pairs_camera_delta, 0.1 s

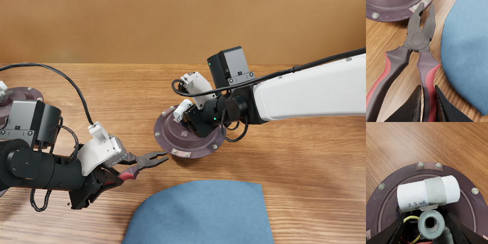R 18 -9 606, -49 13 86, 69 -55 47, 39. L -135 117 506, 60 27 76, 48 64 -61, 16. Camera 531, -1 -67 -74

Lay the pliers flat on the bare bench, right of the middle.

R: position x=+0 y=+0 z=+0 grip=-6 | L: position x=+0 y=+0 z=+0 rotation rx=-0.1 ry=+0.1 rz=+0.1 grip=-16
